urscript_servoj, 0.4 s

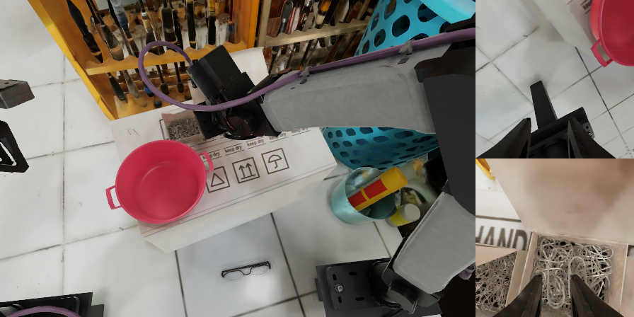R joints 42 111 62 -6 12 16, 365 -30 53, 56 23 -80, 38 -92 0, 20. L joints -1 83 71 -84 14 23, 215 267 174, -11 -23 -97, -38 -89 26, 27. Camera 25 -19 539, 42 -10 -90, -11 -99 6
servoj([0.7300, 1.9303, 1.0870, -0.1097, 0.2025, 0.2734]) # right
rq_move(198) # right
servoj([-0.0167, 1.4541, 1.2394, -1.4648, 0.2373, 0.3980]) # left
rq_move(178) # left

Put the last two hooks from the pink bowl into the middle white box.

servoj([0.7197, 1.9312, 1.0954, -0.0885, 0.2251, 0.2830]) # right
rq_move(201) # right
rq_move(175) # left
